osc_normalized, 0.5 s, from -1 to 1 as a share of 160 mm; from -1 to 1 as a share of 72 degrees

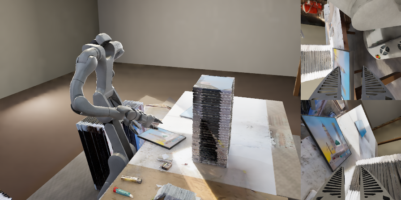R 397 69 225, 39 74 -55, 53 31 79, 46. L 136 283 31, 84 -29 -46, -44 15 -89, 63. Camera 967 -1663 1095, -32 88 -34, 94 35 0

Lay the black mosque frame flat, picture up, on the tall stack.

[0.000, 0.000, 0.000, 0.000, 0.000, 0.000, 0.21, 0.310, -0.107, -0.126, -0.002, 0.000, -0.002, 0.02]
